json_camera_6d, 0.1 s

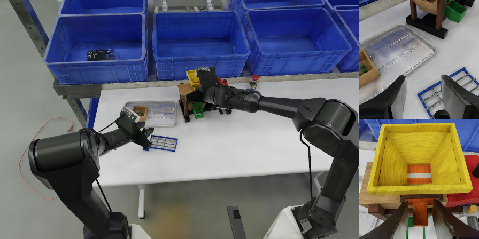R 87 -103 822, -18 -18 97, 97 -18 14, 26. L -122 30 803, 54 -20 82, 77 52 -38, 38. Camera 733, 0 -63 -78
{"right": {"position": [0.087, -0.103, 0.822], "rotation": [-0.151, -0.967, -0.206, 0.973, -0.182, 0.144], "gripper": 0.026}, "left": {"position": [-0.122, 0.030, 0.803], "rotation": [0.346, -0.830, -0.438, 0.767, 0.519, -0.378], "gripper": 0.038}}

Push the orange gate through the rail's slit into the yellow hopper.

{"right": {"position": [0.092, -0.098, 0.802], "rotation": [-0.160, -0.967, -0.199, 0.971, -0.191, 0.145], "gripper": 0.028}, "left": {"position": [-0.143, 0.085, 0.800], "rotation": [0.413, -0.851, -0.325, 0.756, 0.519, -0.398], "gripper": 0.036}}
